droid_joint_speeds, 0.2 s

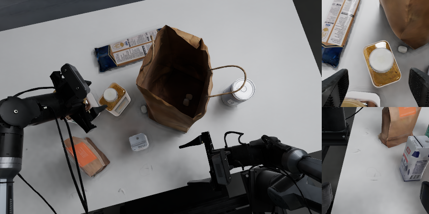R joints 35 90 -10 -75 -61 14, 128 -58 117, 5 92 -39, 100 -4 4, 98. L joints -10 97 -81 -34 65 75, 368 143 208, 22 -53 -82, -94 -34 -4, 69. Camera 204 15 791, 16 -6 -99, -25 -97 2

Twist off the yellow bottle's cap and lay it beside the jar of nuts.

[-0.02, 0.04, 0.01, -0.02, -0.03, -0.02, 0.01, -0.02, 0.01, -0.01, 0.02, 0.00, -0.01, 0.30]
